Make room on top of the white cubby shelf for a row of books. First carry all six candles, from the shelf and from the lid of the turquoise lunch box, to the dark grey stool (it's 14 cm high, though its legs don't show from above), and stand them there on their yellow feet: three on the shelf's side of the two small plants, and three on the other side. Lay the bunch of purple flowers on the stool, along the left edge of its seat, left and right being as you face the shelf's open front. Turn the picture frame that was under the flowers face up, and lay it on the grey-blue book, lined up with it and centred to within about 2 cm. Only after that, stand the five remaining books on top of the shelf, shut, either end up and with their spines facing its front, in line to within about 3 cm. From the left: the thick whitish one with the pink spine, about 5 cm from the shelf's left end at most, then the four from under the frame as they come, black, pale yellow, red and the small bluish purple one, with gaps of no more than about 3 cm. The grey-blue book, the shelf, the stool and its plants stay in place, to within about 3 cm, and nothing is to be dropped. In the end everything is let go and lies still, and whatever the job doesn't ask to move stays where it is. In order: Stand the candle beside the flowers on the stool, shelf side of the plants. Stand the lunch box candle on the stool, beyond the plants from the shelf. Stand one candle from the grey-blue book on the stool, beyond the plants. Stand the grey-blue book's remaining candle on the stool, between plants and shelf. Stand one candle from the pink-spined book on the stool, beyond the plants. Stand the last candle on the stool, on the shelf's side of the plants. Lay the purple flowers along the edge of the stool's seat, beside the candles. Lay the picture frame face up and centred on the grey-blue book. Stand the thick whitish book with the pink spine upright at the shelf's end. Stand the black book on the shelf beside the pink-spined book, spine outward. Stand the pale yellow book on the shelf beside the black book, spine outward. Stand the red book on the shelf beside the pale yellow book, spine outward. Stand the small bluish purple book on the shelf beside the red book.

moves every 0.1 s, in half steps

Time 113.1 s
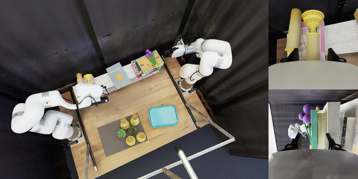C571 R559804428403500475500400499051e617726374 L415804358466586538593524529066e339733293

hold
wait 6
L491524507e500500500
L476570517e496502500
L467584513e495502502
L478548500e499502502
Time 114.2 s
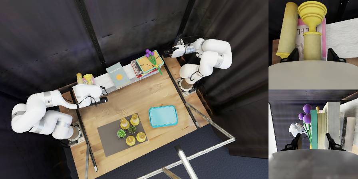C571 R559804428403500475500400499051e617726374 L412815361467586539593523529066e338734293

L493512497
hold
hold
hold
L500500500500500500460
L500500500500500500460
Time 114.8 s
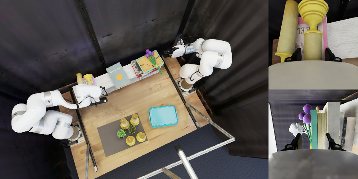C571 R559804428403500475500400499051e617726374 L411816360466586538593524529047e338734294

L500500500499500502460
L500500500500500500460
L500500500500500500460
L500500500500500500460
L503468493498500499490
